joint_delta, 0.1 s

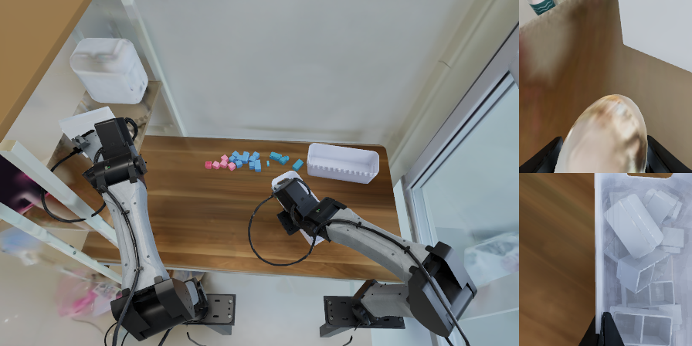R joints 45 76 50 -36 12 8, 248 -34 105, 47 17 -87, 53 -84 12, 1. L joints 23 73 82 -58 -32 -18, 259 437 300, 30 70 -65, 83 -52 -18, 51. Camera -119 31 926, 52 3 -85, 2 -100 -3

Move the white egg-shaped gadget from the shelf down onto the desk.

R553573547516522545499 L500500500500500500487
